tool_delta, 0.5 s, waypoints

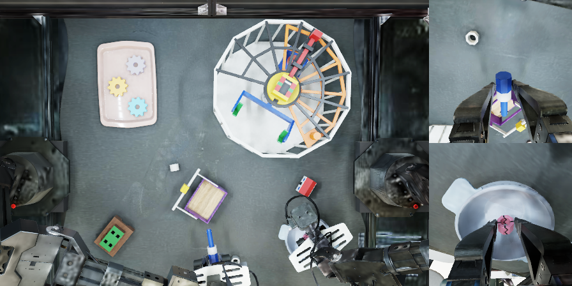R 250 854 -269, -2 100 -3, 86 3 51, 21. L 4 796 -300, -1 100 0, -99 -1 -17, 22. Camera 897, 1 100 -3, 100 -1 0

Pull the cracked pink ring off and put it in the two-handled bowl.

R501500515497500500490 L500500500500500500478
